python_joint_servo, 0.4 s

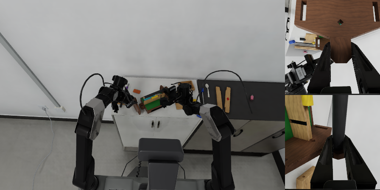R joints 24 125 -78 -24 12 -93, 506 -71 118, 72 56 -41, 37 19 91, 16. L joints -20 119 -98 34 -24 -144, 422 110 120, 32 -55 -77, 88 47 3, 28. Camera -84 50 927, 56 2 -83, 3 -100 0
right.servo_j([0.414, 2.174, -1.360, -0.417, 0.203, -1.623])
right.gripper.move(0.016)
left.servo_j([-0.345, 2.079, -1.707, 0.588, -0.413, -2.512])
left.gripper.move(0.028)

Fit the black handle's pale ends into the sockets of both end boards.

right.gripper.move(0.000)
left.servo_j([-0.353, 2.115, -1.734, 0.604, -0.435, -2.536])
left.gripper.move(0.000)
